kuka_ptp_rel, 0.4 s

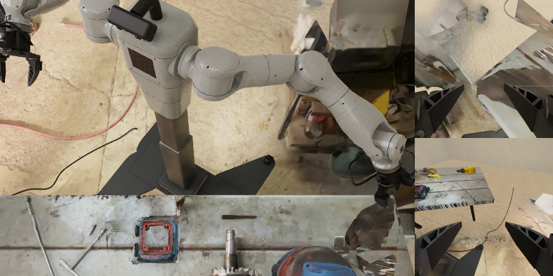R joints 12 56 -6 -129 54 32 49, 256 -415 239, 75 30 -59, 39 -92 1, 89. L joints 165 -47 -155 -55 -93 38 3, -128 850 41, 9 54 -84, 99 -14 1, 90. Camera 515 507 1171, -39 -25 -89, -53 85 0

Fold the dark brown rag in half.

L: PTP_REL {A1 -0.30, A2 1.12, A3 2.31, A4 3.37, A5 2.31, A6 -1.10, A7 -4.53}
